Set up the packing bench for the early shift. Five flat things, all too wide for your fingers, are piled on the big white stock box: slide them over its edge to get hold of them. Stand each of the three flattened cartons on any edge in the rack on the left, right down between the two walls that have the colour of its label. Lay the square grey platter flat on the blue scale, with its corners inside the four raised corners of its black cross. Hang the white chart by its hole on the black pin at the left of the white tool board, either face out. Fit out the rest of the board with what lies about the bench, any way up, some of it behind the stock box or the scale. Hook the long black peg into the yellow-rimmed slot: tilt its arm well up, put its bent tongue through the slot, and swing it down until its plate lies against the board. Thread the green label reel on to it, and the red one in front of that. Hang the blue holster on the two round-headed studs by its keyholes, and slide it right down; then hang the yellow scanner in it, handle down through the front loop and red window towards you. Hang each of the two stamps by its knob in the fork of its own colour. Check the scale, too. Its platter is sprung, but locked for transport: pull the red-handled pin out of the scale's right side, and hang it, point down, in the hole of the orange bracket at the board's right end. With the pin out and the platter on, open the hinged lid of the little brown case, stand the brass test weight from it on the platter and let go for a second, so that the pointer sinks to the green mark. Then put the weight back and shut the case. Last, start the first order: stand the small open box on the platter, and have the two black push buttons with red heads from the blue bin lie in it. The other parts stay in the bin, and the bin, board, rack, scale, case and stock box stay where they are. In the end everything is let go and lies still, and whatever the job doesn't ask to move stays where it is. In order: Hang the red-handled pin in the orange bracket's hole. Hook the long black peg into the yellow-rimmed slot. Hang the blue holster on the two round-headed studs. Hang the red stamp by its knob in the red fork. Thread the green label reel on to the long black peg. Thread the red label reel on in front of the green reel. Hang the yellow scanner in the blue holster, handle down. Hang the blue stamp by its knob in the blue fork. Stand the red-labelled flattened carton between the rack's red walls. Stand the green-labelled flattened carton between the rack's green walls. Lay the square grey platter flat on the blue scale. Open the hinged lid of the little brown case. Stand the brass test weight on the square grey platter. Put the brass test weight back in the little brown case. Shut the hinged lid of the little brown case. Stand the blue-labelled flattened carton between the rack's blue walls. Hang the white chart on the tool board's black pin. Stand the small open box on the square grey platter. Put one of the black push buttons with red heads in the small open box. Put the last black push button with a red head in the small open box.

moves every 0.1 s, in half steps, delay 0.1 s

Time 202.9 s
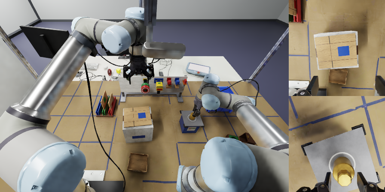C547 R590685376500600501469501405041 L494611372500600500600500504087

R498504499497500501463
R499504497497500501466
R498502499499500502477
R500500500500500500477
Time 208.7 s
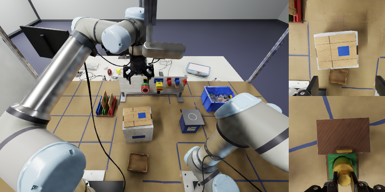C547 R666712345500600501469501405023 L494611372500600500600500504087

hold
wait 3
R500506500
R500512500
R500516500
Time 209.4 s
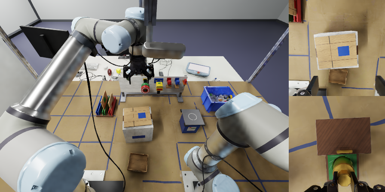C547 R666712345500600501469501405023 L494611372500600500600500504087

R500518500
R500518500
R500518500
R500514500499500502516
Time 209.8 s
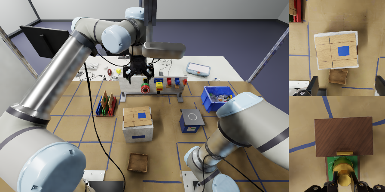C547 R666714345500600501469501405023 L494611372500600500600500504087

R500510500499500502516
R499506502500500500516
R501502503500500500516
R502502501500500500513
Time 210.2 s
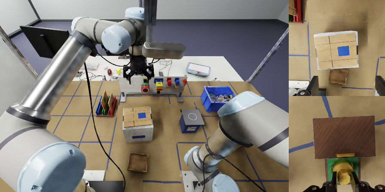C547 R666716345499600501469500405032 L494611372500600500600500504087

R500502500
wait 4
R500474500
R500452500
R504420500503500504500
R507398499504500506500
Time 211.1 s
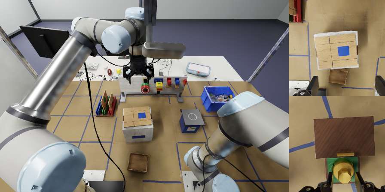C547 R666714345499600501469500405039 L494611372500600500600500504087

R526398493510498530540
R544402489516498553540
R570422482524498582540
R589438475531498603540
